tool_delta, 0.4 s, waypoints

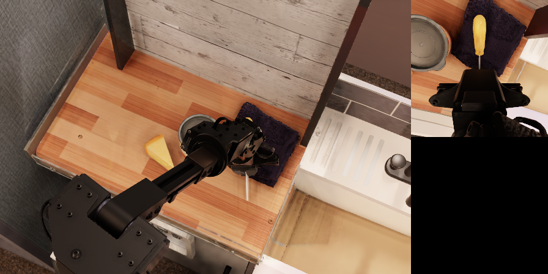R 61 821 289, 15 98 12, 99 -15 -4, 2. Camera 866, 0 93 38, 100 0 0

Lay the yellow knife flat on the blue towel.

R506511500467500490498
